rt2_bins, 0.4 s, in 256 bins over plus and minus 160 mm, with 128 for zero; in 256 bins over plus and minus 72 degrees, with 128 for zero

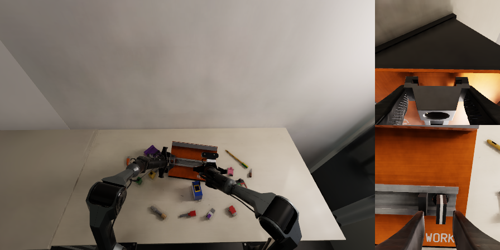R 371 -103 124, 63 -8 -77, -10 -99 2, 30. L 425 103 90, 46 -58 -67, 77 -12 63, 58. Camera -52 34 926, 67 -2 -74, -1 -100 2

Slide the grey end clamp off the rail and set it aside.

0 113 120 136 110 156 160 87 96 146 126 126 143 132 111
